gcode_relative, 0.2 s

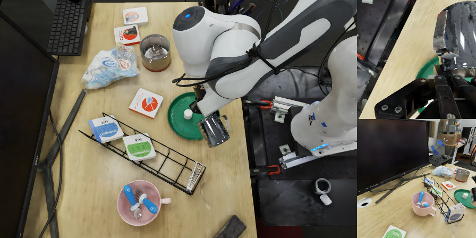R 341 -28 136, -26 20 -94, 88 46 -14, 7. Camera 454 275 851, 0 -37 -93, -100 1 0

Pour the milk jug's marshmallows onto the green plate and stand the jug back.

G91 G1 X0.5 Y-2.8 Z-19.5 A4.0 B4.6 C-2.2 S0.0
